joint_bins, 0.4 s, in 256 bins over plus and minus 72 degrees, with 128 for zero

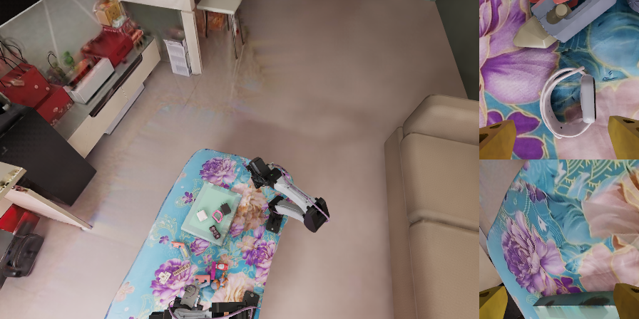R joints -27 44 36 -46 7 98, 187 -368 132, 46 -37 -80, -65 48 -59, 74. L joints 22 92 55 -58 19 109, 242 292 49, 4 -33 -94, -100 -8 -2, 68. Camera 32 241 1269, 19 -50 -84, -94 -35 0

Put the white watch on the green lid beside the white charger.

128 128 128 128 128 128 199 126 130 124 134 128 127 187
